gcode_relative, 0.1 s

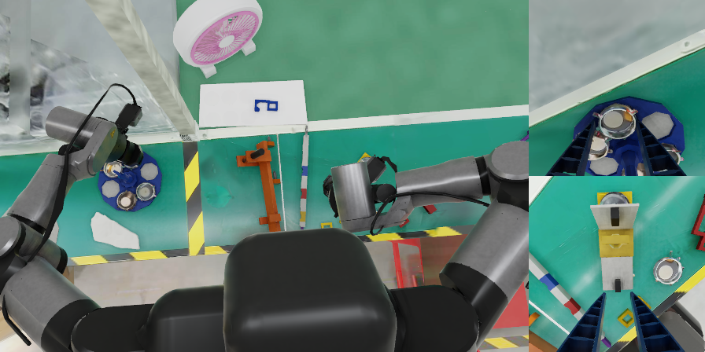R 239 -198 73, 12 -12 -98, -69 -72 0, 30. L 395 331 24, 5 -2 -100, -41 -91 0, 50. Camera 129 3 1147, 17 -1 -99, -8 -100 0

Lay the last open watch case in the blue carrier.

T1 G91 G1 X0.0 Y0.0 Z0.0 A0.0 B0.0 C0.0 S30.1
T2 G91 G1 X3.3 Y-1.7 Z-0.2 A0.0 B0.0 C0.0 S49.2
